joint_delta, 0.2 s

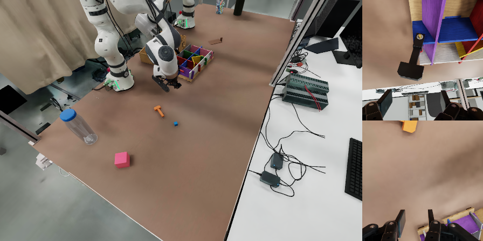R joints 31 0 -36 -142 27 125 83, 408 -481 143, -20 40 -90, -93 22 30, 40. L joints -82 64 -3 -48 61 107 82, 302 -257 181, 82 0 -57, 7 99 11, 78. Camera 852 -1152 858, -30 50 -81, 88 48 -2

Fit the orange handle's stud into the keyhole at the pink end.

R483467481479432520350501 L502480499477501504496501
